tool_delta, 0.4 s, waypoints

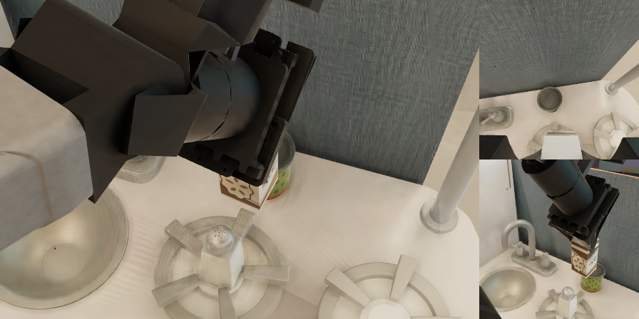R 1 470 326, 33 74 58, 88 -1 -48, 34. Camera 672, 0 83 56, 100 0 0

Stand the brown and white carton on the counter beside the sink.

R403436465502493499466
